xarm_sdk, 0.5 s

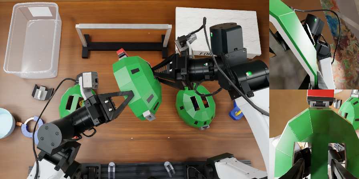R 251 -29 340, 6 92 -39, -8 -38 -92, 34. L 184 42 378, 37 -87 32, -31 22 93, 6. Camera 30 32 894, 31 -1 -95, -2 -100 0
right.set_servo_cartesian([250.9, -29.0, 340.5, -112.7, 2.9, -5.2])
right.set_gripper_position(306)
left.set_servo_cartesian([183.7, 41.7, 377.6, 70.7, -10.7, 26.8])
left.set_gripper_position(50)

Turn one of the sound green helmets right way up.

right.set_servo_cartesian([250.3, -24.1, 336.6, -113.2, 3.1, -4.5])
right.set_gripper_position(300)
left.set_gripper_position(0)
